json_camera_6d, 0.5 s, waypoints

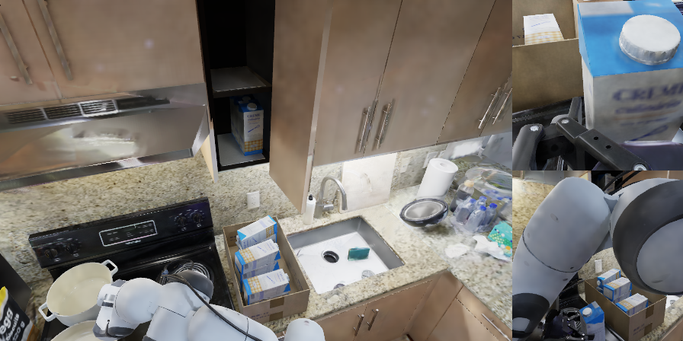R -230 535 1092, 94 25 22, 4 58 -82, 86. Camera 1198, -1 -82 -57
{"arm": {"position": [-0.230, 0.535, 1.092], "rotation": [0.333, -0.777, -0.534, 0.036, 0.577, -0.816], "gripper": 0.086}}

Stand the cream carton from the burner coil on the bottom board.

{"arm": {"position": [-0.232, 0.532, 1.094], "rotation": [0.337, -0.777, -0.532, 0.036, 0.575, -0.817], "gripper": 0.086}}
